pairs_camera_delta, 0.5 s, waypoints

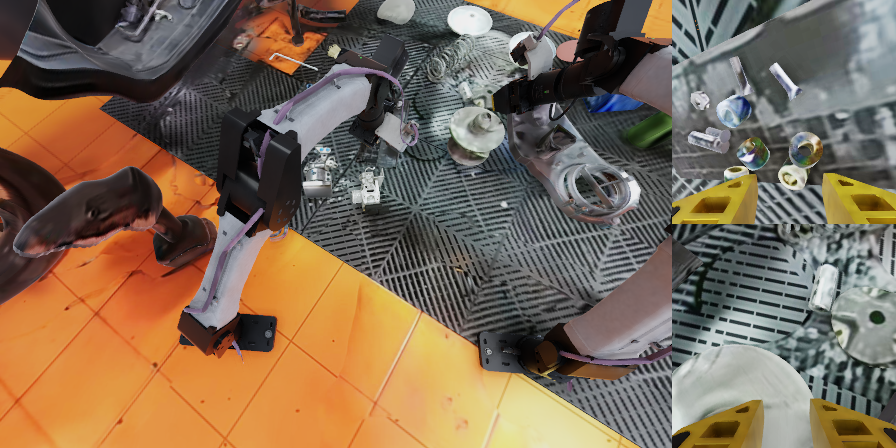R 384 -293 557, -25 -30 92, 90 -42 11, 23. L 101 -239 620, 24 -1 97, -52 85 14, 33. Camera 565, -3 -31 -95

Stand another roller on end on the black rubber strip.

R: rotation rx=+0.0 ry=+0.1 rz=+0.0 grip=-1 | L: position x=+5 y=+10 z=+20 rotation rx=-2.0 ry=-0.6 rz=+0.8 grip=+1
